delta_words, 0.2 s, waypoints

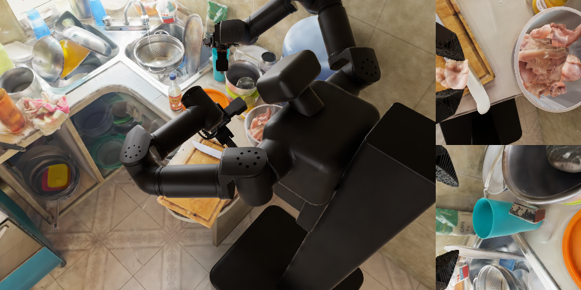R 12 1005 1232, -1 73 68, -100 0 -1, 90. L 59 1107 751, 36 92 12, 54 -10 -84, 39. Camera 1222, 0 82 57, 100 0 0

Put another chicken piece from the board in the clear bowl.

R away 1 tipaway 0 L right 102 up 19 away 56 ccw 7 tipright 7 close 14
